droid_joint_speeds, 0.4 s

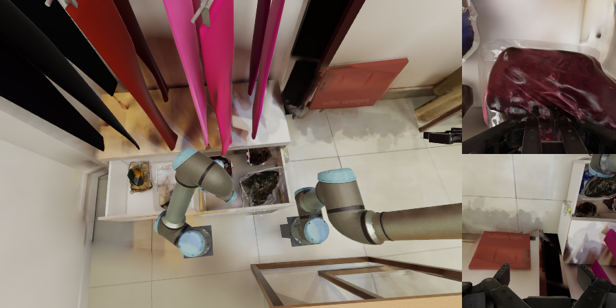R joints 1 -94 35 -33 -61 -91, 268 -577 1103, 48 0 -88, -4 100 -2, 88. L joints 51 -50 136 -190 -80 -37, 464 154 276, 28 0 -96, 0 100 1, 18. Camera 41 109 1764, 32 -3 -95, -10 -100 0

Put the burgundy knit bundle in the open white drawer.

[0.00, 0.00, 0.00, 0.00, 0.00, 0.00, 0.00, 0.00, 0.02, 0.01, -0.05, 0.01, 0.00, 0.56]
